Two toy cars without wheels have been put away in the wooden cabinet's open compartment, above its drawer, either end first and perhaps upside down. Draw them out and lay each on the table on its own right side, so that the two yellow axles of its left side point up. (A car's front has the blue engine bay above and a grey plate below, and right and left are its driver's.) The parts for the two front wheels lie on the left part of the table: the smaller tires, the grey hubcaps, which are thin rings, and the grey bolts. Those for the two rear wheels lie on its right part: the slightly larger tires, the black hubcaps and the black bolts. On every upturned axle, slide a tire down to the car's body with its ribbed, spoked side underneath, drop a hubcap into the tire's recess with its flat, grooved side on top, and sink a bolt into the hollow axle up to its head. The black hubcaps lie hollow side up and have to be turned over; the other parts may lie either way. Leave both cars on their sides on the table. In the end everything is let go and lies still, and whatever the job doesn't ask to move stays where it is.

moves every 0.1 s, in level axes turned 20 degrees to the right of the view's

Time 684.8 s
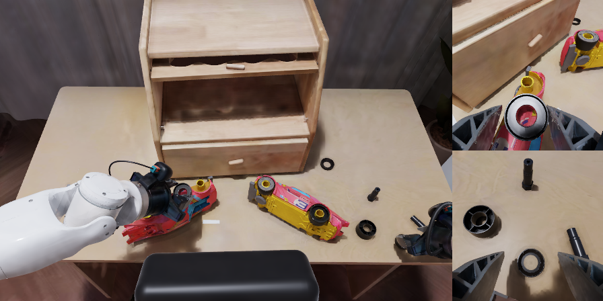C586 R619747270466585540576500565059e653628198 L485726240527572564592500461045e425660135

R500506500 L501500504
R501508500 L501500504
R501507500 L500500504
R501506500 L501500504
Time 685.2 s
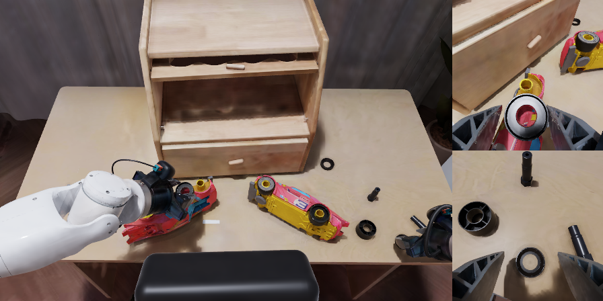C586 R619749270466585540576500565059e653630198 L486726241527572564592500461045e425661136

R500507500 L500500504
R500508500 L500499503
R500508499 L500499503
R501507499 L501499504
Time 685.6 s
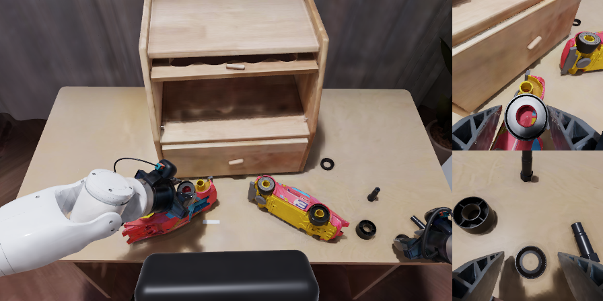C586 R619752270466585540576500565059e653632199 L486726242527572564592500461045e425662137

R501506500 L501500503
R501506500 L500500504
R500507500 L501500505
R500508500 L501500505
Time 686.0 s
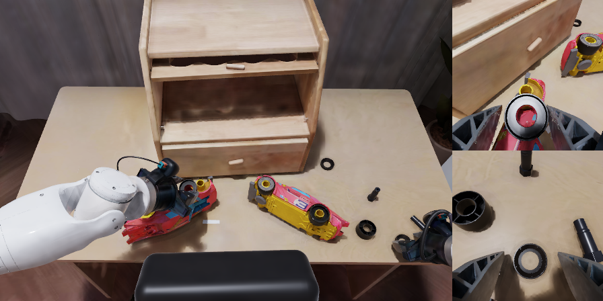C586 R620755270466585540576500565059e653635200 L487727244527572564592500461045e425663139

R500507500 L501499504
R500505500 L501499505
R500504500 L502500507
R500503500 L501500506
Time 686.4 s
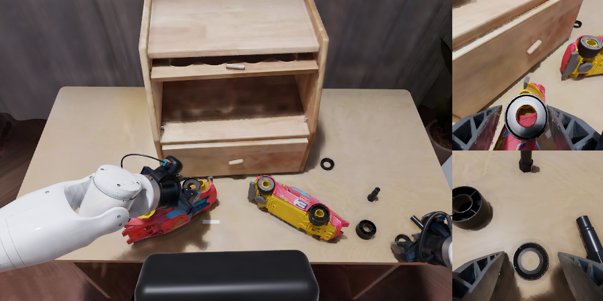C586 R620757270466585540576500565059e653636200 L488727246527572564592500461045e426664141

L500500506
L501500507
L501499506
L501499506
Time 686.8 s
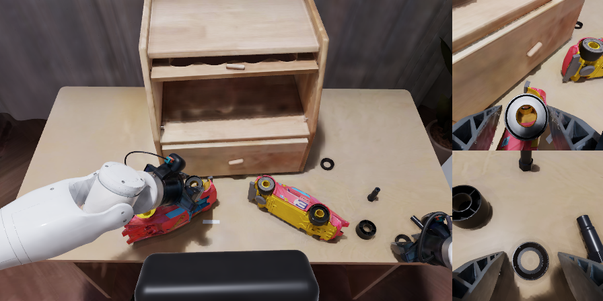C586 R620757270466585540576500565059e653637200 L489727248527572564592500461045e426665143

L501500507
L501500506
L501500506
L502500506
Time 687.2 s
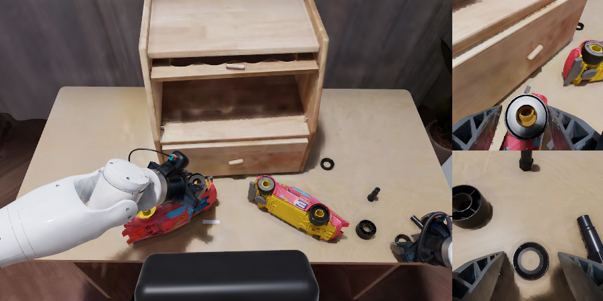C586 R620757270466585540576500565059e653637200 L490728250527572564592500461045e427667146

L502499505
L500501503
L499502502
L499503502
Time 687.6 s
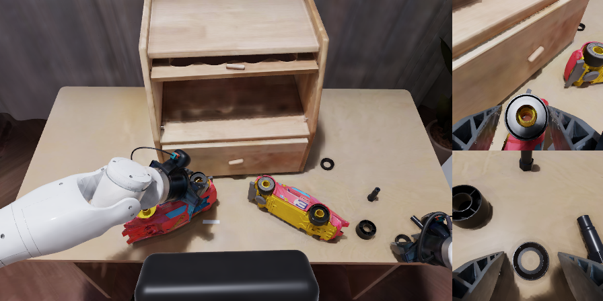C586 R620757270466585540576500565059e653637200 L490728252527572564592500461045e427667147

L500503501
L500503500
L501502501
L501502502
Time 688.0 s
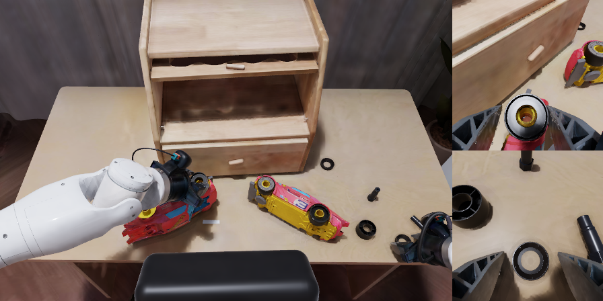C586 R620757270466585540576500565059e653637200 L490729252527572564592500461045e428668147

L501501502
L500501502
L500501502498500501490
L500500502495500503490
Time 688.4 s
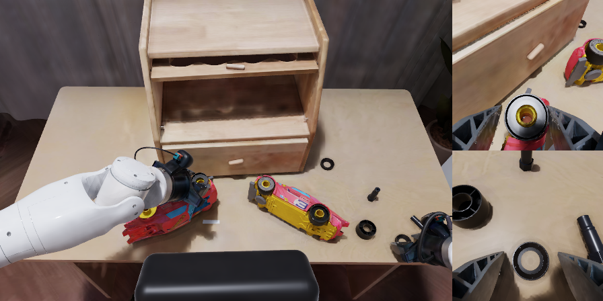C586 R620757270466585540576500565059e653637200 L490730252527573563592500461045e428668148

L501499503492500504490
L500498503491500504490
L499498503492500504490
L499499503493500503490
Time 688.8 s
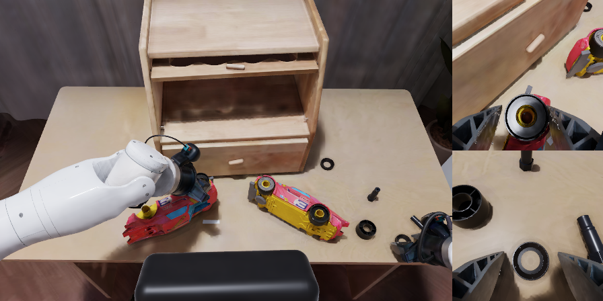C586 R620757270466585540576500565059e653637200 L491731253522582552592500461045e430668156

L499501502493500503490
L498503502496499502490e499487513
L499503502e497485507
L497504499
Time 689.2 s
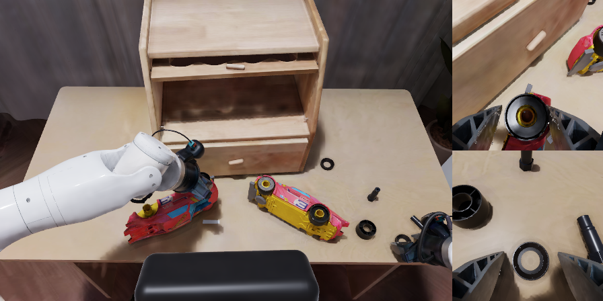C586 R620757270466585540576500565059e653637200 L491732253520585548592500461045e430666160

L498502498
L498500500
hold
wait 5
R500500500500500500460 L500500500500500500514
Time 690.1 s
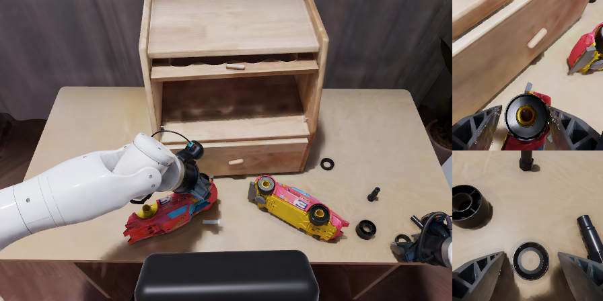C586 R620757270466585540576500565052e653637200 L491732253520585548592500461046e430666160

R500500500500500500460 L500500500500500500513
R500500500500500500460 L500500500500500500511
R500500500500500500464
R500500500500500500464
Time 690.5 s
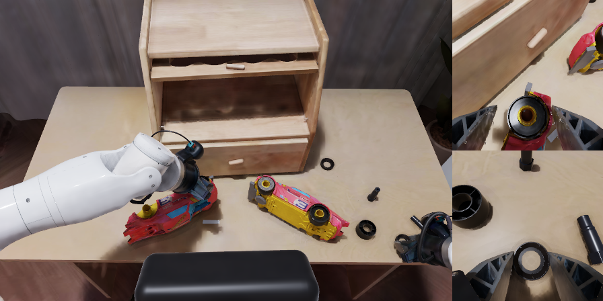C586 R620757270466585540576500565037e653636200 L491732253520585548592500461057e430665160

R500500500500500500464
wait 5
R499490499 L500491500
R498481499499500501490 L500481500
R486467497496501507490 L503473500504502495500
R474458496493502512490 L506471499507504491500e489481483
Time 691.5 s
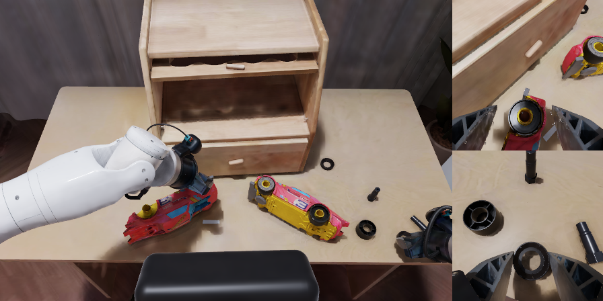C586 R618751269463585537577505564037e653631199 L491726253523584549592498461057e429663159

R463453495490503517490 L506474497510506487500e488482475
R456452494488504520490 L509477496512507484500
R454451494487504521490 L509482493512507482500
R454450494487503521490 L510482494513508482500
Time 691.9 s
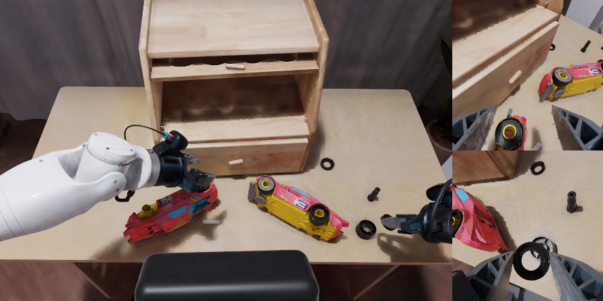C586 R599730265440576524574542553037e653624195 L496714252549563560584483449057e425658146

R455450494488503521490 L509482494513508482500
R454451493488504522490 L507482495513507481500
R454452492487504522490 L507484494512507481500
R454451492487503522490 L507484494512507481500
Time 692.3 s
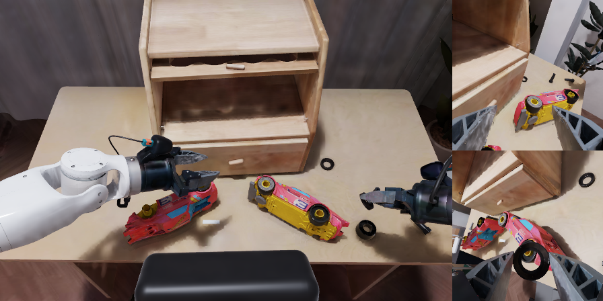C586 R581710262419557515558572537037e653623194 L500705250571533562570472435057e424659140

R452455492487503522490 L507484495513507482500
R450460490487503522490 L507484496513507481500
R445472488487503521490 L509483496513508481500
R441482487486503521490 L508483496513507481500
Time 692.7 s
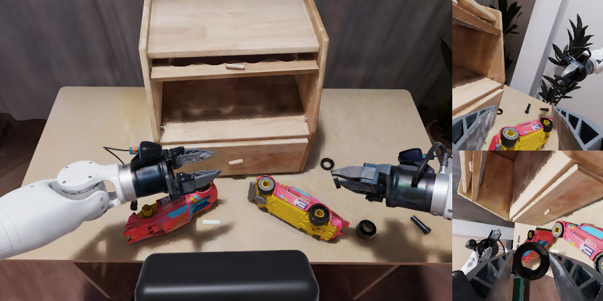C586 R563697259407535512537591521037e653627195 L503698248582503558556469423057e426664142

R437490485486503522490 L507484497511506483500e510525509
R436495485486504522490 L506488497509506486500e511525509
R435498484486503523490 L503489499507504490500
R436498484486503523490 L502493500505502493500
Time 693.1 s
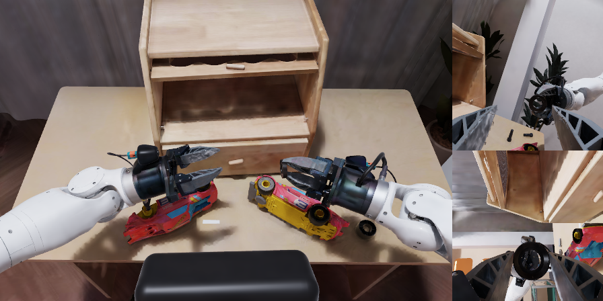C586 R533694254401502515502600498037e651649204 L506691246584477549542470414057e430673146

R444498486487503519490 L502497500503501496500
R452499488488502516490
R466499492492502512490
R477500495494502508490e487532499
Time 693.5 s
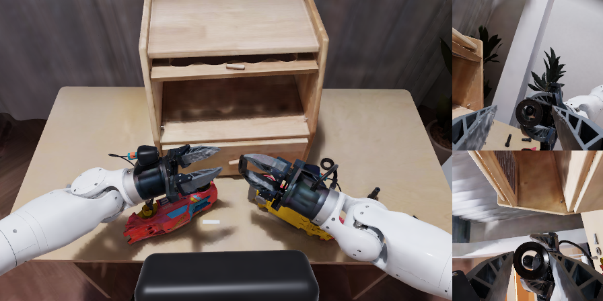C586 R515693250403485519481597484037e644669208 L506691246584474548541471413057e430674146

R490499499497501504490e493518497
R498499500
hold
hold
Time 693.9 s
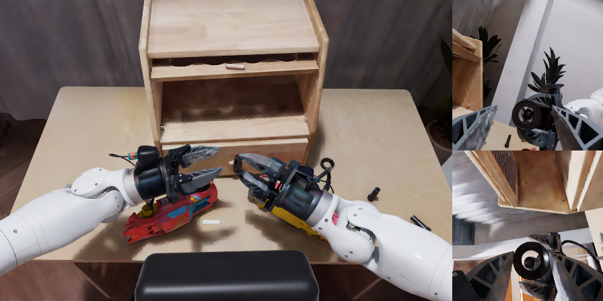C586 R514693249404483520479596482037e643672207 L506691246584474548540471413057e430674147

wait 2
L504501501
L508502502
L513503503
L516504504
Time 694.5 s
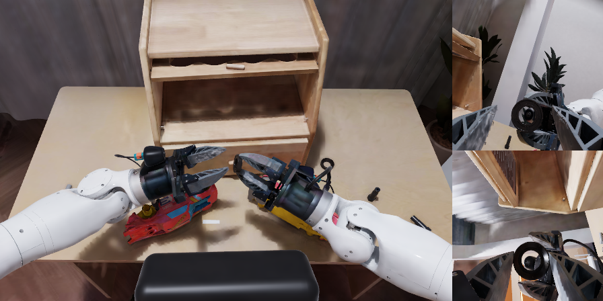C586 R514693249404483520479596482037e643672207 L510692248584474548541471413057e431676148

L516504504
L514504503
L509503502
L506503502
